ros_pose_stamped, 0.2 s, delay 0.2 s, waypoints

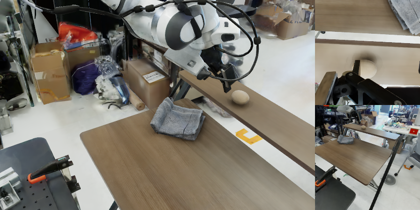R 814 139 195, 38 4 -93, -9 100 1, 88. Camera 288 -429 625, 41 72 -55, 87 -49 0
pose: {position: {x: 0.8135, y: 0.1394, z: 0.1950}, orientation: {x: -0.042, y: 0.980, z: 0.011, w: 0.193}}
gripper: {position: 0.0878}

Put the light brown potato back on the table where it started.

pose: {position: {x: 0.8364, y: 0.1149, z: 0.2110}, orientation: {x: -0.052, y: 0.974, z: 0.014, w: 0.219}}
gripper: {position: 0.0874}
